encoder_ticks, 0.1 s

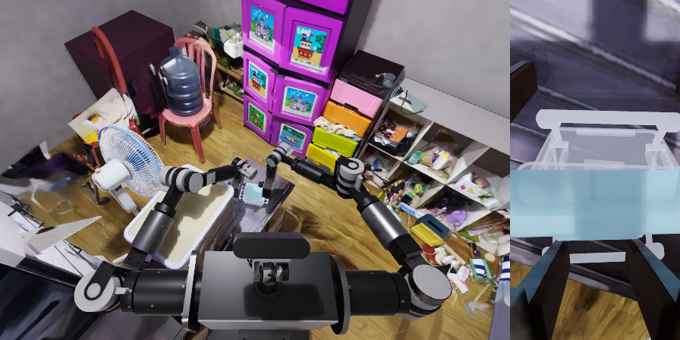R joints -11 108 -7 -32 87 79 -26, 551 -46 86, 0 0 -100, 97 -23 0, 29. L joints -9 111 69 -49 -158 53 -117, 586 116 22, 0 0 -100, 98 -20 0, 73. Camera -146 41 1333, 56 -1 -83, 0 -100 1
1918,3275,1973,1687,3036,2951,1748,29,1946,3314,2832,1494,255,2646,717,73

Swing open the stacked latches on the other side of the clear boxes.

1921,3274,1974,1684,3036,2953,1750,0,1947,3312,2827,1493,262,2646,714,74
